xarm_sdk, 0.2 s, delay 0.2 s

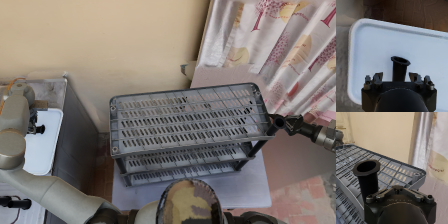R 439 -368 558, 57 75 -34, 80 -61 0, 0. L 461 690 298, -3 20 -98, -99 -16 0, 63. Camera -48 53 1510, 45 -1 -89, 2 -100 2
right.set_servo_cartesian([438.8, -367.8, 557.8, 179.9, -70.0, 52.8])
right.set_gripper_position(0)
left.set_servo_cartesian([461.0, 690.0, 297.6, -179.7, 11.9, -81.0])
left.set_gripper_position(527)

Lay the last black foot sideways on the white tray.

right.set_servo_cartesian([433.8, -369.1, 556.1, 180.3, -70.0, 51.7])
left.set_servo_cartesian([459.9, 690.4, 307.9, -179.9, 11.9, -81.0])
left.set_gripper_position(531)
